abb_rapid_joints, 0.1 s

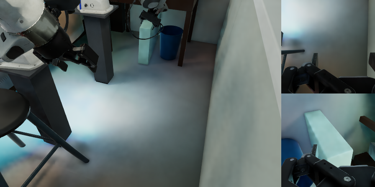R joints -39 -70 -139 -130 -59 150 -40, -321 -523 401, 38 -30 -88, 92 5 38, 88. L joints 51 -48 92 -134 70 92 7, -423 443 685, -8 -48 -87, -99 -8 14, 87. Camera -727 825 1011, 23 -70 -67, -95 -32 1
T_ROB_R: MoveAbsJ [-38.7,-69.9,-139.2,-129.5,-58.6,149.6,-39.5], vmax, fine, tool0;
T_ROB_R: g_MoveTo 87.5;
T_ROB_L: MoveAbsJ [50.8,-47.7,92.2,-133.8,69.9,91.9,7.4], vmax, fine, tool0;
T_ROB_L: g_MoveTo 87.3;

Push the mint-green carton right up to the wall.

Stop;
